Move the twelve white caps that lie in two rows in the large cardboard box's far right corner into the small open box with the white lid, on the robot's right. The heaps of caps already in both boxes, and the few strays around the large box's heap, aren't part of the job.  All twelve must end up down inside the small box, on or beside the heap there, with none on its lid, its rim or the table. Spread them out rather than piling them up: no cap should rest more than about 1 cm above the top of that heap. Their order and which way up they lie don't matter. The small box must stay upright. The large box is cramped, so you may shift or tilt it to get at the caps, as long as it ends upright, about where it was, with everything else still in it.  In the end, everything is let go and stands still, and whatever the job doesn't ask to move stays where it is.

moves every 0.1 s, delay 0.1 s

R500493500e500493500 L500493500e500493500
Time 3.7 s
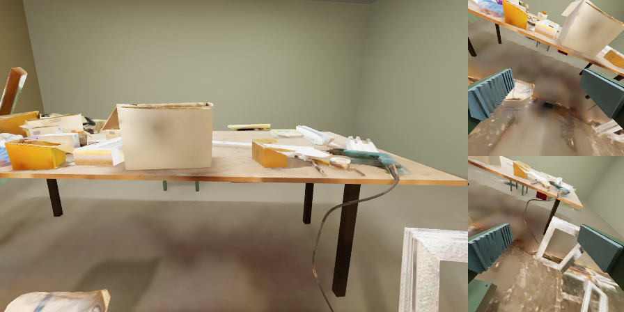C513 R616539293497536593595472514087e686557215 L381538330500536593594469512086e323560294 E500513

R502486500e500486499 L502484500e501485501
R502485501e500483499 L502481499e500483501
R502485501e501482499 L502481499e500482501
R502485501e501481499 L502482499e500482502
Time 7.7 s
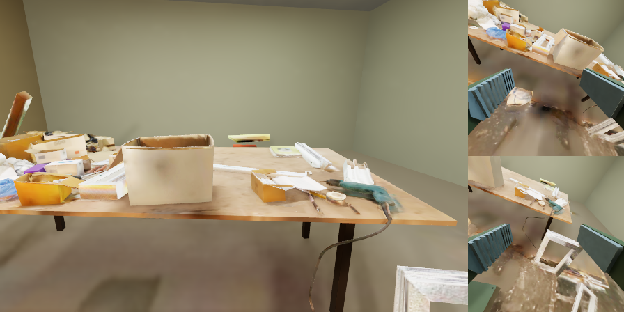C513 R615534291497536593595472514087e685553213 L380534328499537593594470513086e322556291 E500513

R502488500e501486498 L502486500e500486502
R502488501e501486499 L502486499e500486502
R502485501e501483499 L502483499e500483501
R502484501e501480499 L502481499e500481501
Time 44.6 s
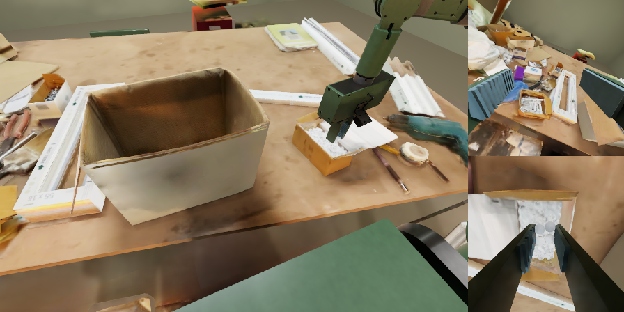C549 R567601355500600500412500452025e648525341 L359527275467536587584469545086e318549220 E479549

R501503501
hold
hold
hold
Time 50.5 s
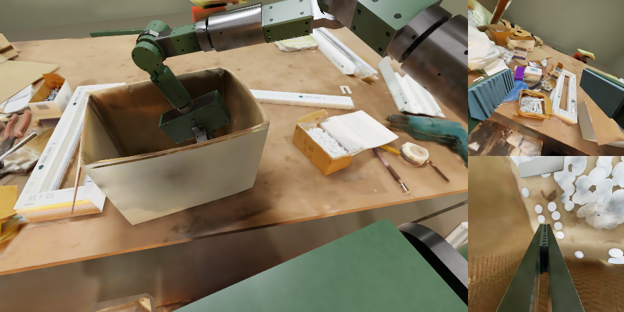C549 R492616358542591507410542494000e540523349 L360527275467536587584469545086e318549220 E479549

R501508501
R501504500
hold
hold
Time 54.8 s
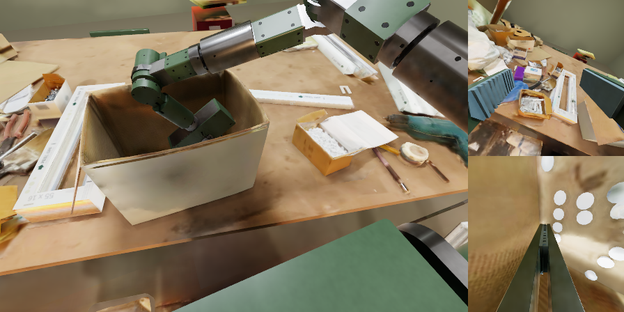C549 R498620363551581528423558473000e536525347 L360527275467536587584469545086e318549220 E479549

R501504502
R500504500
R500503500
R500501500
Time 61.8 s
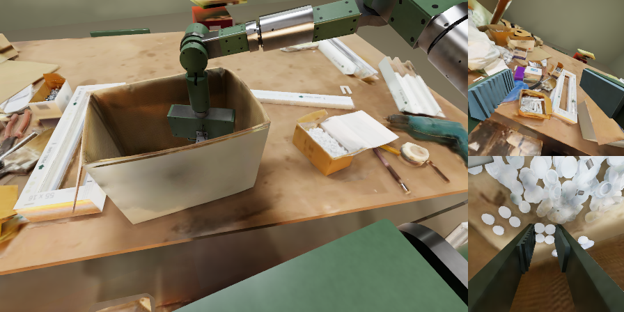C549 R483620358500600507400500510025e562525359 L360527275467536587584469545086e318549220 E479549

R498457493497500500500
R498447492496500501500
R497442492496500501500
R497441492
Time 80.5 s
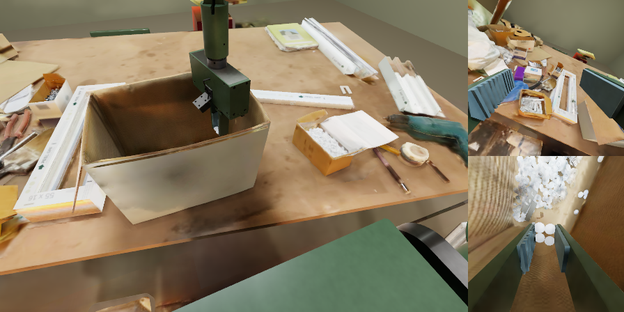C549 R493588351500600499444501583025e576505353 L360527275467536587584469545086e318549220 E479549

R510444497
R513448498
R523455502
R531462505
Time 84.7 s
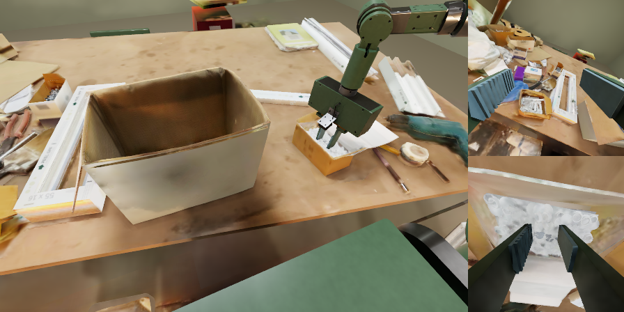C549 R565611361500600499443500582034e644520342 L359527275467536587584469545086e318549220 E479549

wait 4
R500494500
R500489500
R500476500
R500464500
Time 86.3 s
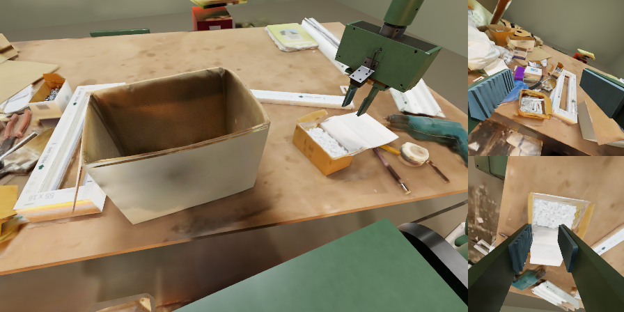C549 R570578356500600499444501583034e649511332 L359527275467536587584469545086e318549220 E479549

R502496499
hold
hold
hold
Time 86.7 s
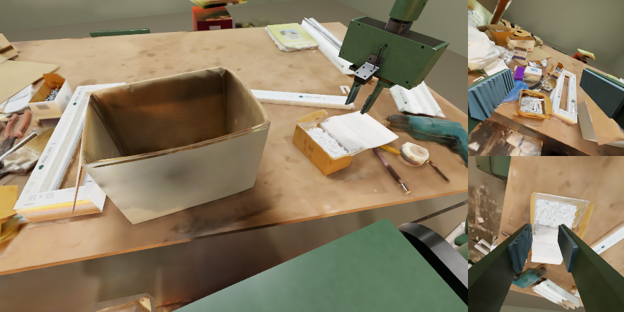C549 R571577356500600499444500583034e650511331 L359527275467536587584469545086e318549220 E479549

hold
hold
hold
hold
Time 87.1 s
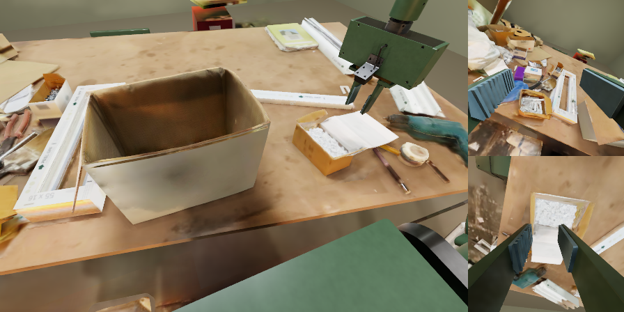C549 R571577356500600499444500583034e650511331 L359527275467536587584469545086e318549220 E479549

hold
hold
hold
hold
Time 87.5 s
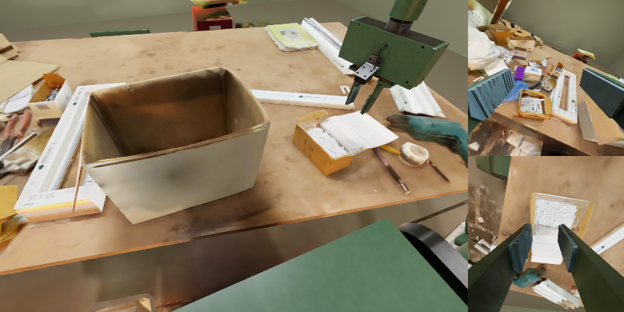C549 R571577356500600499444500583034e650511331 L359527275467536587584469545086e318549220 E479549

hold
hold
hold
hold
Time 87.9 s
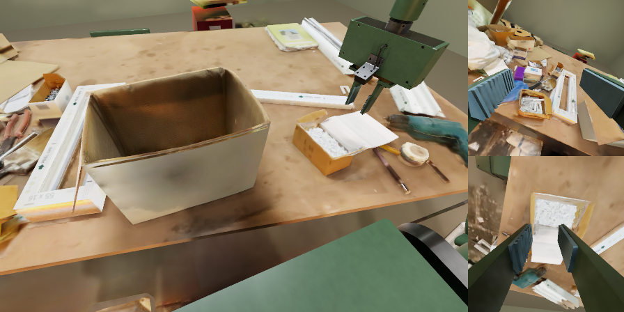C549 R571577356500600499444500583034e650511331 L359527275467536587584469545086e318549220 E479549

done
